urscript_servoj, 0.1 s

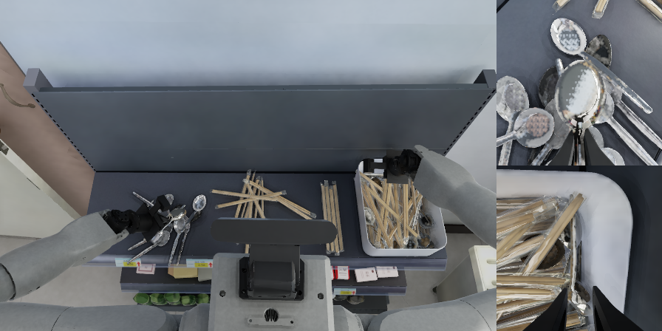R joints -63 -70 89 97 -4 -24 42, 577 -393 105, 34 8 -94, 94 -3 34, 22. L joints 43 84 -86 -112 51 14 14, 412 320 60, 34 -49 -80, -81 -58 1, 8. Camera -48 19 1330, 46 3 -89, 2 -100 -2
servoj([-1.0954, -1.2253, 1.5557, 1.6954, -0.0650, -0.4272, 0.7299]) # right
rq_move(194) # right
servoj([0.7429, 1.4609, -1.5094, -1.9588, 0.8926, 0.2504, 0.2452]) # left
rq_move(232) # left

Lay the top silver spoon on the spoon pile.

servoj([-1.0761, -1.1955, 1.5648, 1.6720, -0.0673, -0.4331, 0.6965]) # right
rq_move(195) # right
rq_move(188) # left
